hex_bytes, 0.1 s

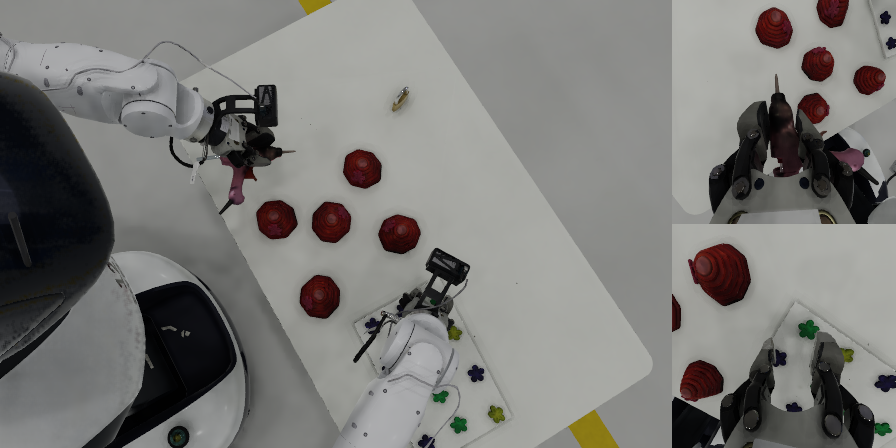R 176 1055 67, 22 89 41, 87 1 -49, 47. L -130 979 332, 64 77 -9, 9 -19 -98, 37. Camera 1107, 0 98 20, 100 0 0

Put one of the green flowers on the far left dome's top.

8008688707EE7E1813A018037467D98738377CBE27
